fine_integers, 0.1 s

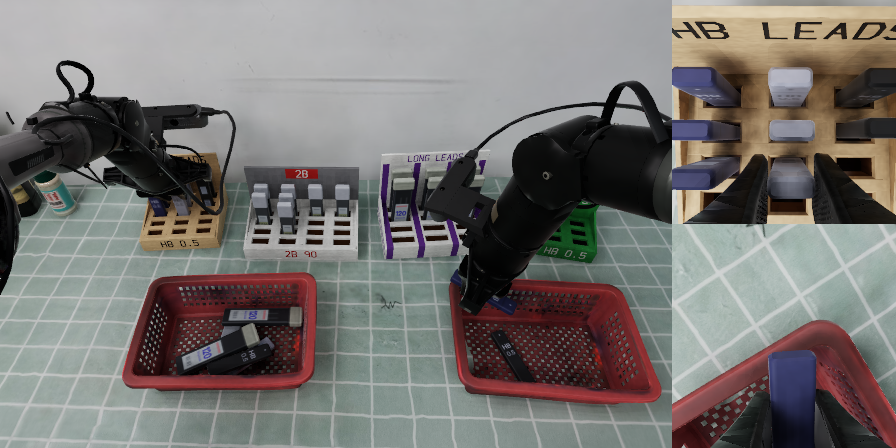R 333 -133 112, 17 7 -98, 83 -56 10, 17. L 538 283 80, 45 2 -89, 5 -100 0, 17. Camera 18 26 553, 68 1 -73, 0 -100 -2
33256,-13326,11167,27405,14736,2867,1736,53760,28258,7973,-30422,-695,-7303,1704

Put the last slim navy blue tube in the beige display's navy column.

35282,-9432,12033,31621,7125,3841,0,53788,28248,7983,-30418,-693,-7326,3204
